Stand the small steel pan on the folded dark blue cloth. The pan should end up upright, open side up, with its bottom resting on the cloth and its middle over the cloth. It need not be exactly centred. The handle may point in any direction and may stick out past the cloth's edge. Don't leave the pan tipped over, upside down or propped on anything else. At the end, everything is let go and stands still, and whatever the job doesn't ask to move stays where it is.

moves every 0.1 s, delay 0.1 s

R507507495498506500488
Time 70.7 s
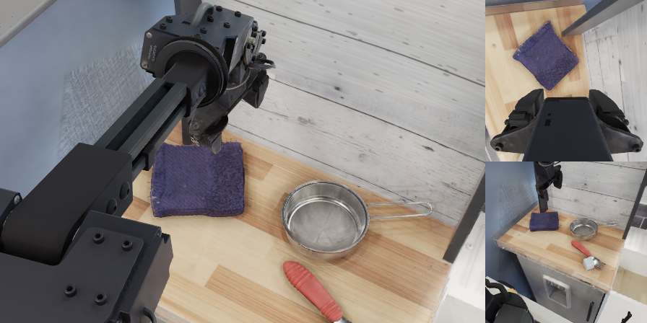C552 R496621360501595530437524426051

R510512489495510500488
R515518485493513499493
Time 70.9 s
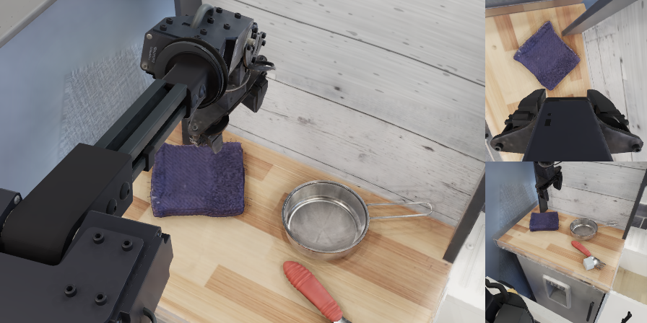C552 R496622359502596529434523429044

R519520484493515498500
R519522484492515499500
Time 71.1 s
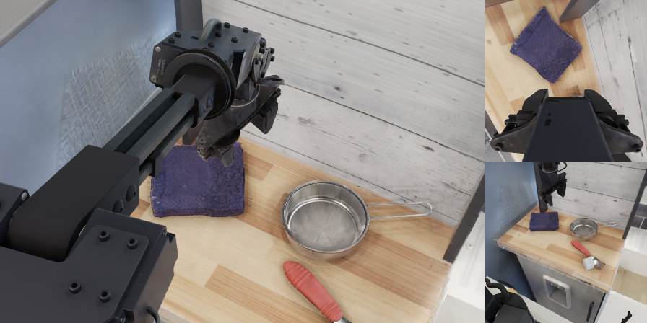C552 R500626356505597524426520436040

R518521485493515500500
R511513490495509499500
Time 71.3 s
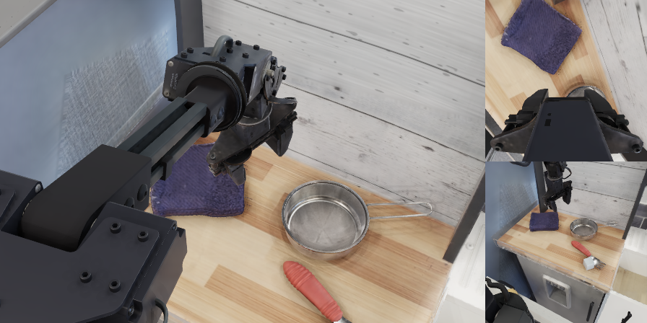C552 R503630353508598519419517444040

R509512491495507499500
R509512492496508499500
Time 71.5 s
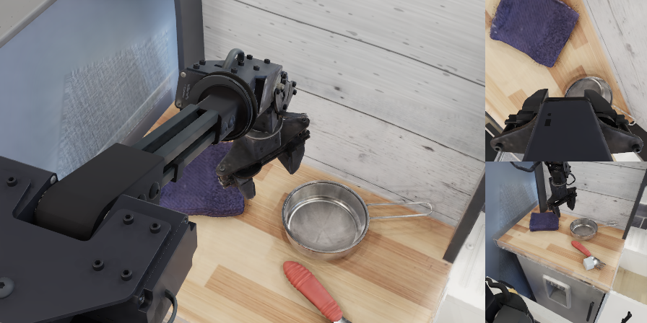C552 R505633352510598515415516449040

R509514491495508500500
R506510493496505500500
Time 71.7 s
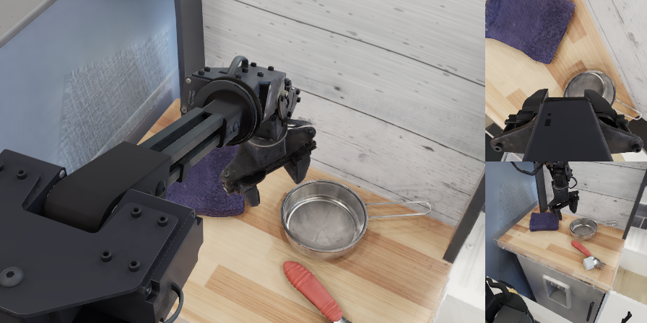C552 R507636350511599512412515454040

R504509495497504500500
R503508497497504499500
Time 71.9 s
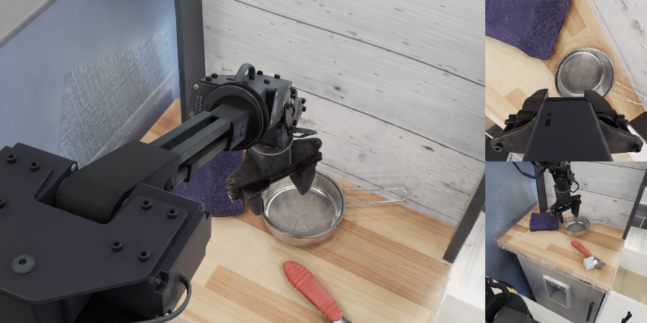C552 R508638349511599510410514458040

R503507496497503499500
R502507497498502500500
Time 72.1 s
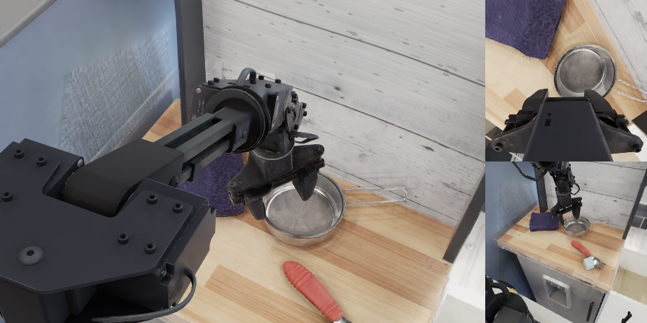C552 R509640349511599508409514461040

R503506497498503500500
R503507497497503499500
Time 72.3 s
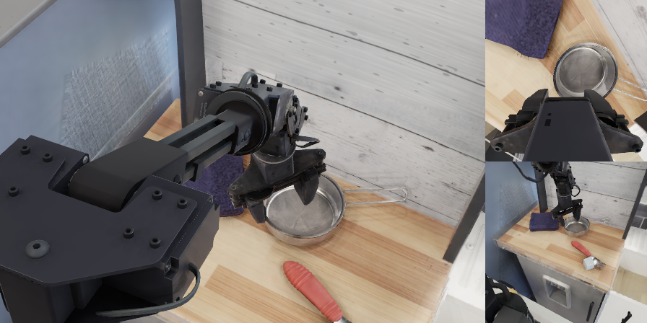C552 R509641348511599507408513463040

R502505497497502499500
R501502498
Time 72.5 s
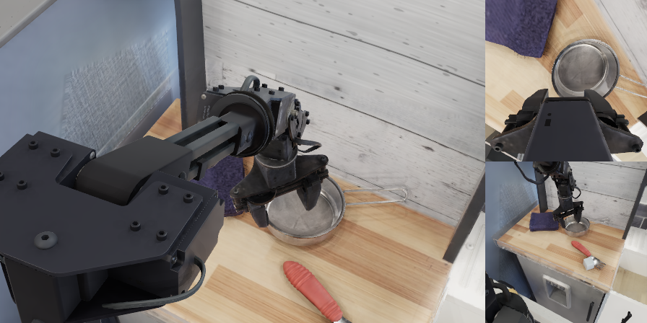C552 R510643348512599505407513466040

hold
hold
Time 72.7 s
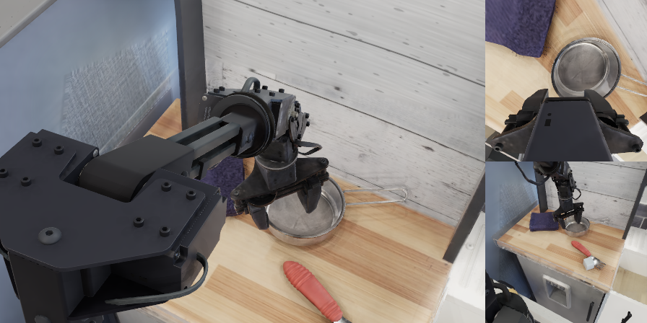C552 R510643348512599504407513466040

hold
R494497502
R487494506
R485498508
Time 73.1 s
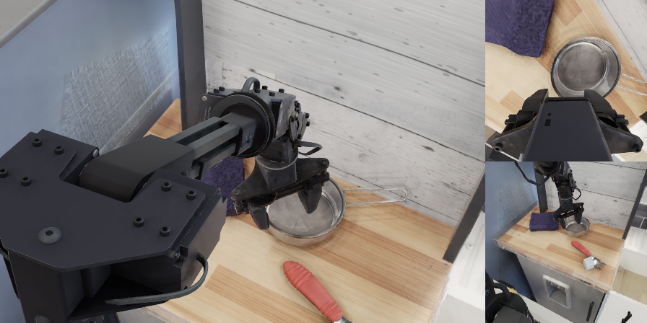C552 R510643347512599504406513468040

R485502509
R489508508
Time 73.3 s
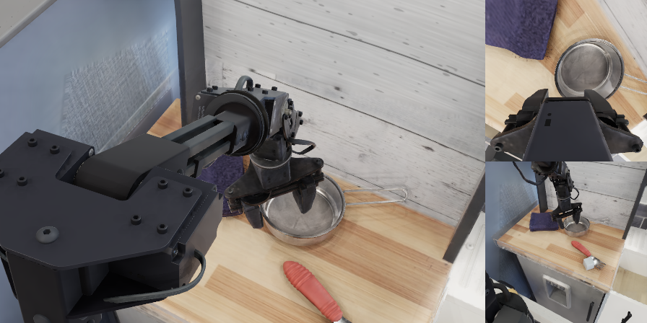C552 R508643348512599503406513469040

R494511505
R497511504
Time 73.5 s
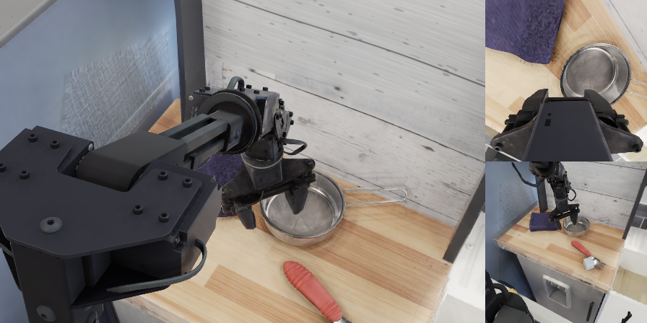C552 R507645349512599503406512468040

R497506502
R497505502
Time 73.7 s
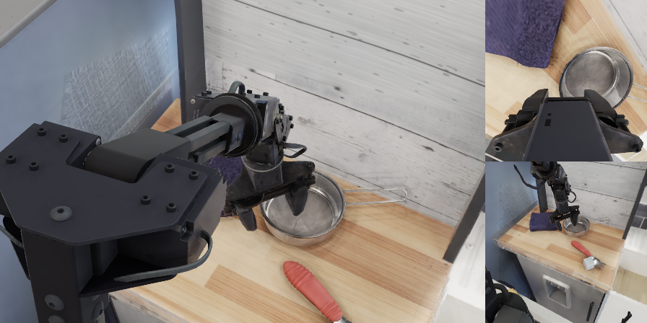C552 R507647349512599503406512468040

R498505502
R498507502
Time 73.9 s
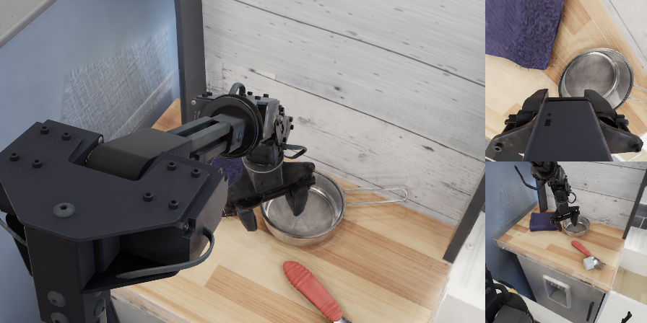C552 R507647350512599504406513468040

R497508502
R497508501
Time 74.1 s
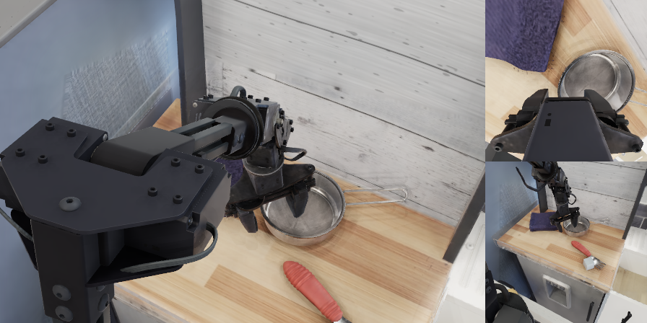C552 R507649350512599504406513468040

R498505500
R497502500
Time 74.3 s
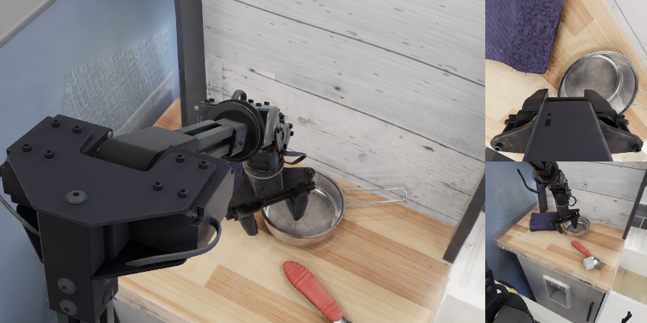C552 R507650350512599504406513468040

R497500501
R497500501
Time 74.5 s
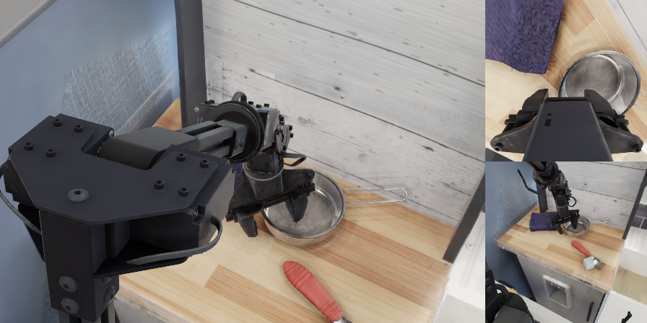C552 R507650350512599503406513468040

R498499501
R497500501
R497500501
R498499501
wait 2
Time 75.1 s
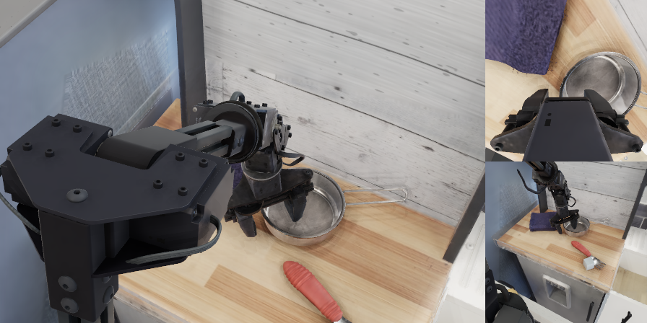C552 R507650350512599503406513467040

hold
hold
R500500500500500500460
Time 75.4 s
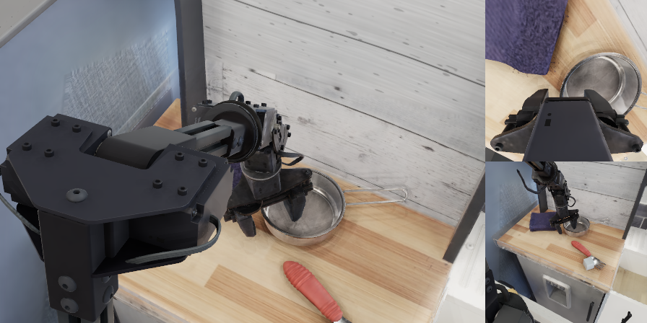C552 R507650350512599503407513467040

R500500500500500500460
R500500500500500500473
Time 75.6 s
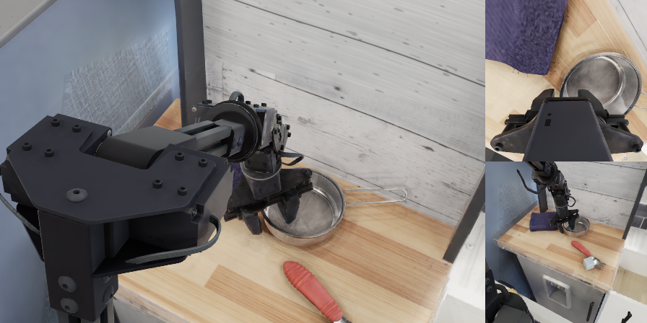C552 R507650350513599504407513466007

R500499501500500500493
R501501500500500501495
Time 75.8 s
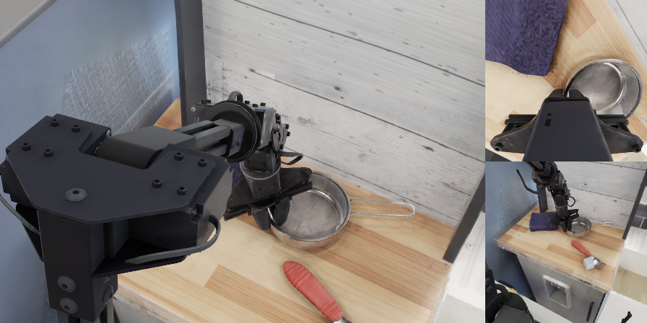C552 R507650350513599504407513467006

R500500500500500501495
R501499500501501500495
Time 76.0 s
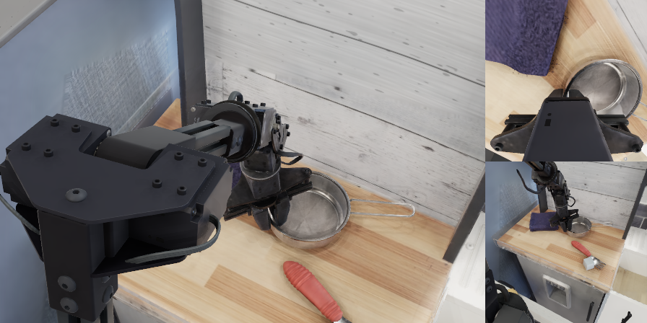C552 R507650350513599504407513467006

R501479500
R500458500
R501466501
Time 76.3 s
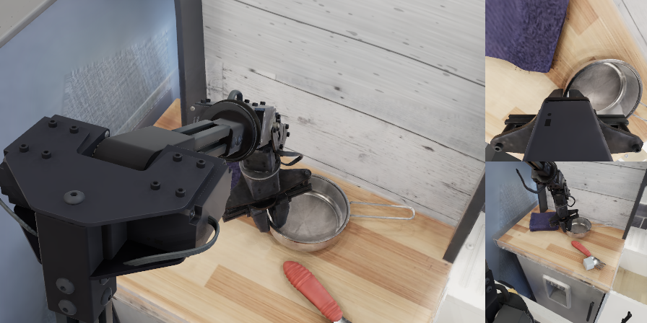C552 R506648349512599500406511467006

R502480507505500499495
R500495502
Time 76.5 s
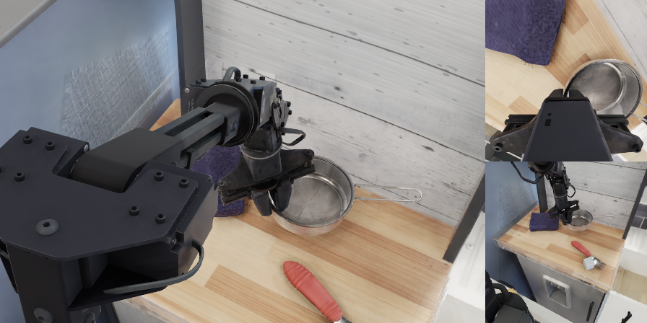C552 R506642350513599502407513467006

R501496501
R501496502
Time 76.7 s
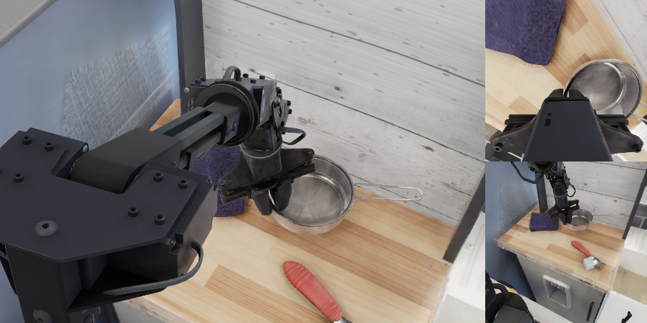C552 R506642350513599503407513467006

R500496502
R500497501
R501497502
R501498501
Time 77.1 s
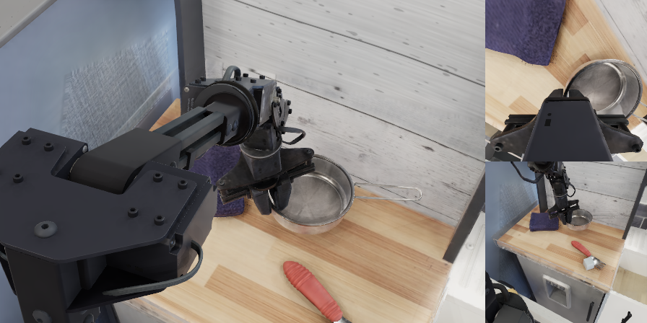C552 R506642350513599503407513467006

hold
hold
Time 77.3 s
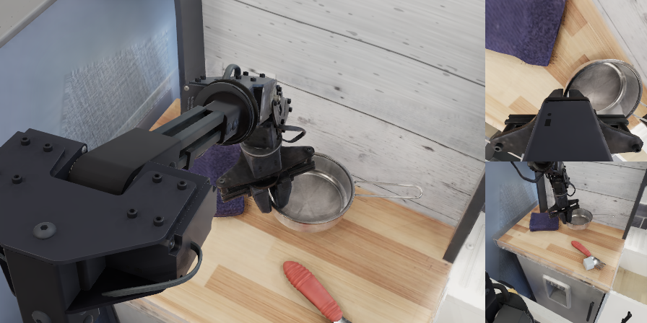C552 R506641350513599503407513467006

hold
R487495505500502500495
R473490510500504500495
R472490511
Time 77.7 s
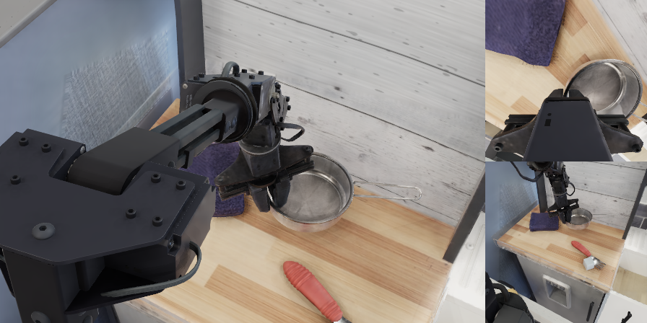C552 R505640350513599502406513470006

R468494513500501499495
R466497513499504500495
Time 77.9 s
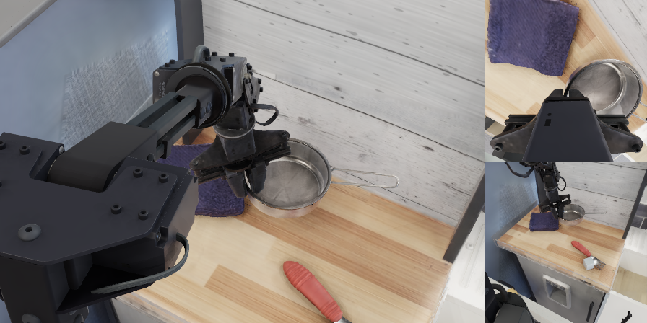C552 R499638353513599503405513472006

R464499513499503500495
R463507512499502499495
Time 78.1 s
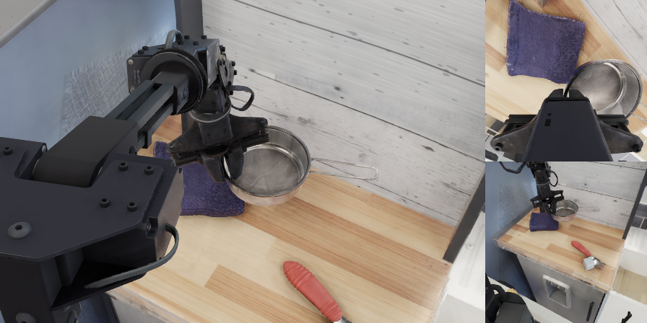C552 R493636356512599504404513476006

R465513512499503499495
R469514510498502499495
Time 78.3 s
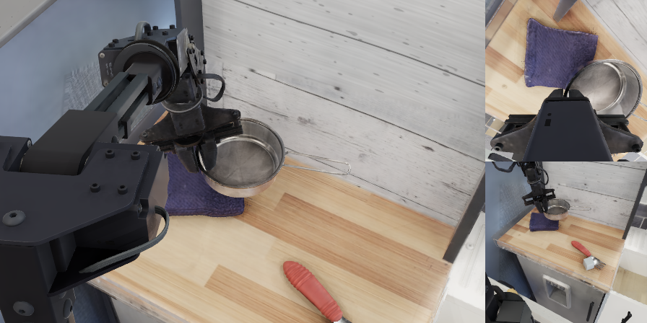C552 R486636359512599504403512480006

R479512507
R487514504498500499495
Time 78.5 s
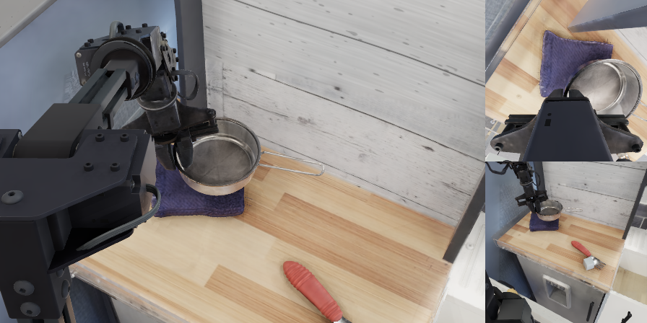C552 R480638361511599504402512481006

R492517502
R494517501
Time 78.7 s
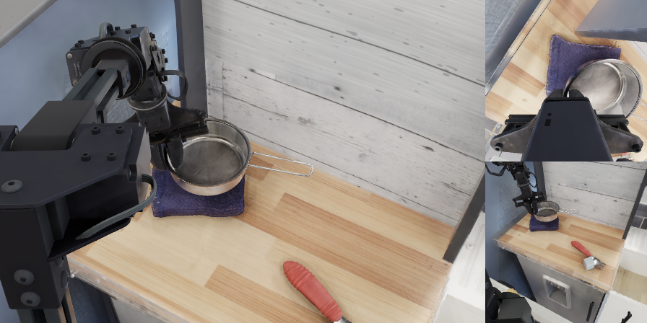C552 R478640362511599502402512482006

R495515501
R496513501499500498495
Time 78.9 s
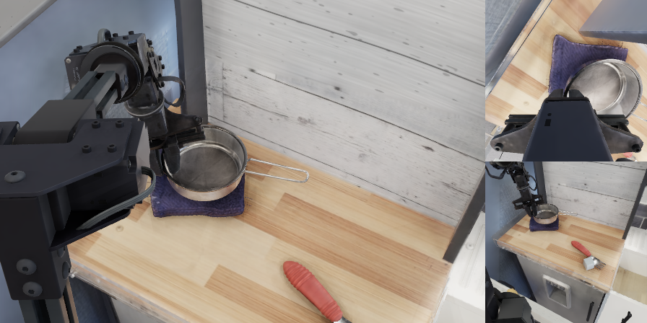C552 R477642362511599501402511482006

R496512501
R496512500
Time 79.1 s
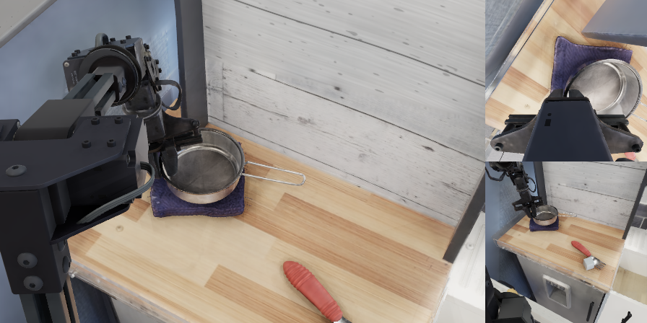C552 R477644362512599501402512483006

R496512500499500499495
R497511500
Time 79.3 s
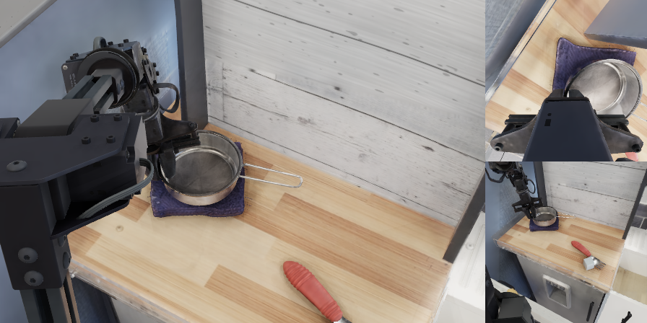C552 R476645363512599501402512483006

R498509500
R499506499
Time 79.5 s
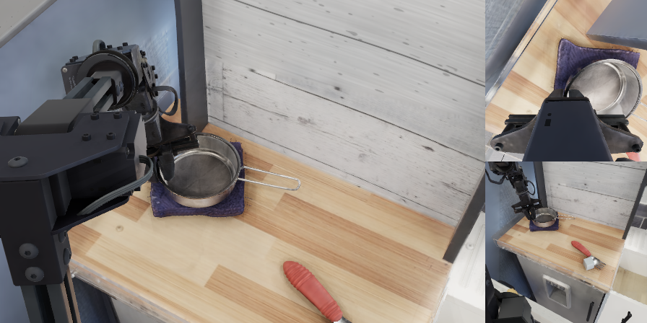C552 R476646363512599501402512483006

R499505499
R499505500
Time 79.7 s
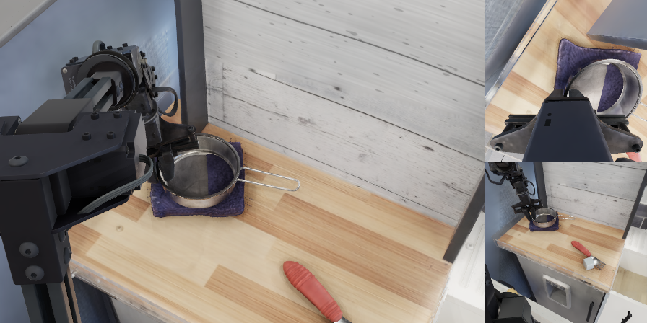C552 R476647363512599501402512483006

R499505499
R499505499
R500504499
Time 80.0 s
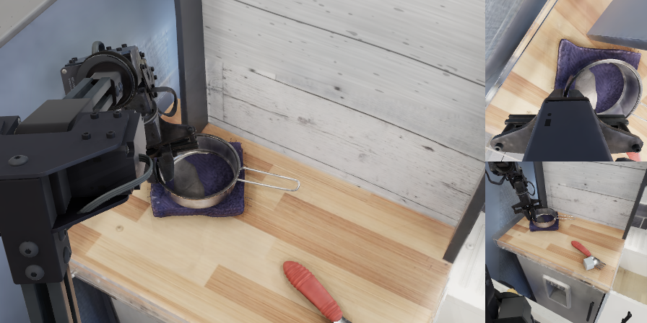C552 R476647363512599501402512483006

R500503499
R499503499
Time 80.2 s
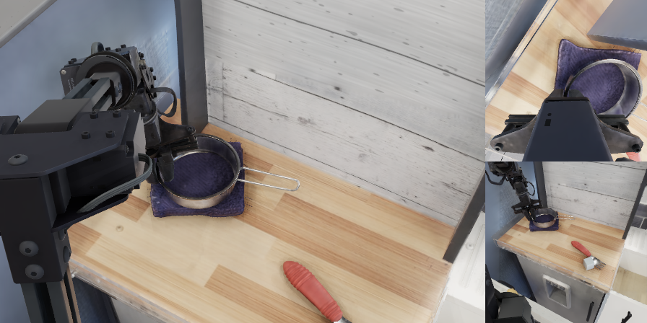C552 R476647363512599501402512483006

hold
hold
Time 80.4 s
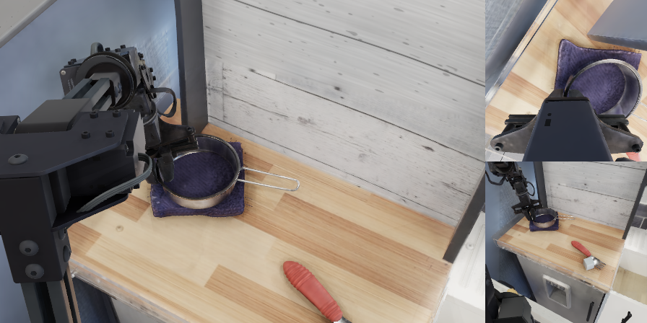C552 R476647363513599501402513483006

hold
R500501500500500500535
R500500500500500500535
